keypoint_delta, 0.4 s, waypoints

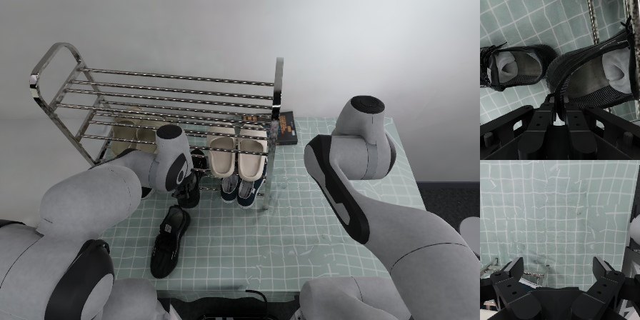R 262 759 428, 0 100 1, 2 1 -100, 85. L -207 917 464, -2 100 -7, 36 7 93, 7. Camera 1091, -1 83 55, 100 1 0

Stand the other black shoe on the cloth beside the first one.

L531490470494499482499498495
